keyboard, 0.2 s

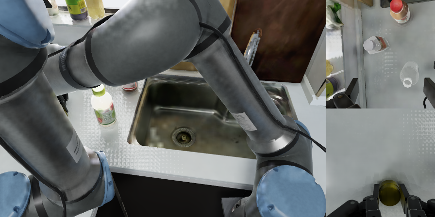R -383 627 555, 0 100 0, 23 0 97, 30. L -327 265 705, 19 94 29, -16 32 -93, 88. Camera 840, -1 74 68, 100 1 0

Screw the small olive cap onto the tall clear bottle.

R> r1 x30 L> x1
